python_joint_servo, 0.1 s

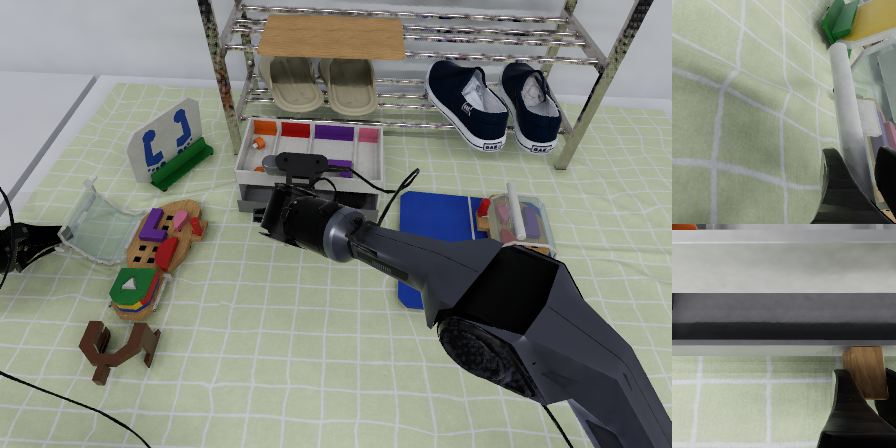R joints 51 140 -114 -41 49 75, 444 77 32, 61 0 -79, -2 -100 -1, 16. L joints 51 122 -59 -79 67 90, 371 452 46, 73 -51 -44, -3 -68 73, 24. Camera -20 18 579, 64 1 -77, 5 -100 2
right.servo_j([0.886, 2.452, -1.992, -0.717, 0.847, 1.313])
right.gripper.move(0.016)
left.servo_j([0.884, 2.125, -1.034, -1.383, 1.171, 1.570])
left.gripper.move(0.024)

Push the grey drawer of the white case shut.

right.servo_j([0.860, 2.497, -2.096, -0.677, 0.880, 1.237])
right.gripper.move(0.000)
left.gripper.move(0.023)
